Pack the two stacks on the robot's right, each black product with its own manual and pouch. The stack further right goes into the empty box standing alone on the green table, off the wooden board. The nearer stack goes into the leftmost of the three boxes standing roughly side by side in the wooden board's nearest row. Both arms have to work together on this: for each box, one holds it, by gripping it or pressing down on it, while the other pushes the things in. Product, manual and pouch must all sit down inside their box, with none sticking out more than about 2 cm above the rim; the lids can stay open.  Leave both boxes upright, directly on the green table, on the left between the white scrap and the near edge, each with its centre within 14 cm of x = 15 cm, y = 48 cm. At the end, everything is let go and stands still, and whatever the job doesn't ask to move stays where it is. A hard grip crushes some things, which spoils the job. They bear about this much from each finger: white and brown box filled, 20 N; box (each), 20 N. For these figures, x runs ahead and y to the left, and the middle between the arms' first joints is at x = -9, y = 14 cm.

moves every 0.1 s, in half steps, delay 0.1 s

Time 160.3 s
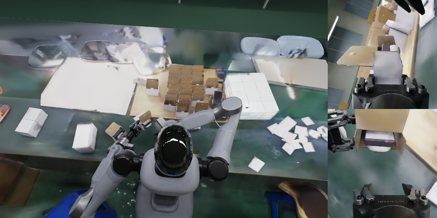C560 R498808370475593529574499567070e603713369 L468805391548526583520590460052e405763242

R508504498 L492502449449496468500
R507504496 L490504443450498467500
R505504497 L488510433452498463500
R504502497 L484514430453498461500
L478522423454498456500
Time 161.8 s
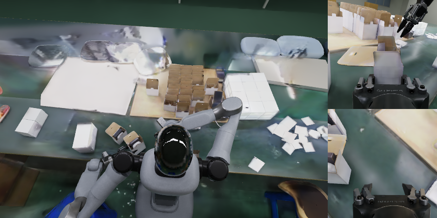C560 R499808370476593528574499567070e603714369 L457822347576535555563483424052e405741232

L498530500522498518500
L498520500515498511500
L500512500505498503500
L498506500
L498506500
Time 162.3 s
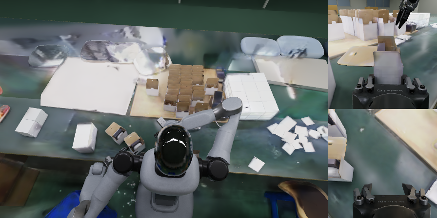C560 R499808370476593528574499567070e603714369 L457827347572535560564500423052e411746229

L498506498
L498504498
L498504498
L498506498
L498504498
L498504498
L498504498
L498504498
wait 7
L498502498500500500527
L498502498500500500527
L495494497500500500520
L494490493502502500505
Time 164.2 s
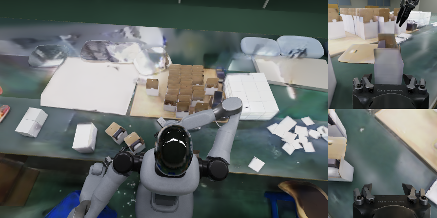C560 R499808370476593528574499567070e603714369 L456828346571535560565500424075e411745229

L480486482
L466482472
L451472461
L446462456
L449460459e526466476
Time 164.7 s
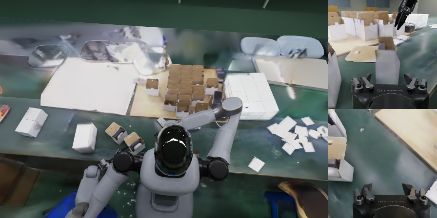C560 R499808370476593528574499567070e603714369 L449823340572534560564500423078e412739227

L456460464e536482474
L469468478
L478476484
L493486493e516504491
L498494498e515512493
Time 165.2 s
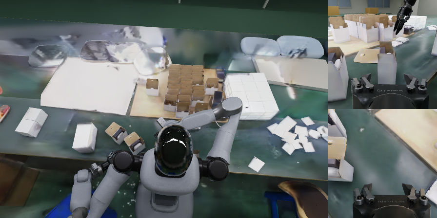C560 R499808370476593528574499567070e603714369 L441816333572535560564500423078e416733223

L500496502
L500496500
hold
hold
hold
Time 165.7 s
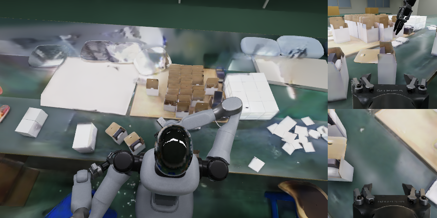C560 R499808370476593528574499567070e603714369 L441815333572535560564500423078e418735222

hold
hold
hold
hold
hold
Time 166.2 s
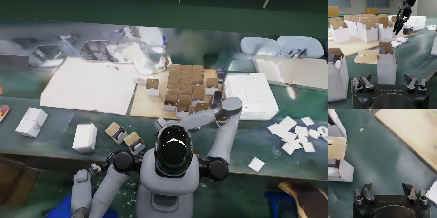C560 R499808370476593528574499567070e603714369 L441815333572535560564500423078e418735222

hold
hold
hold
hold
hold
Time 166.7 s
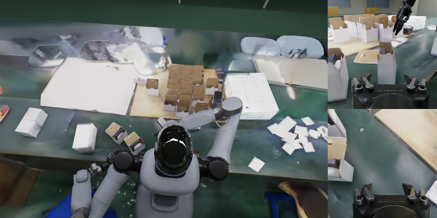C560 R499808370476593528574499567070e603714369 L441815333572535560564500423078e418735222

done
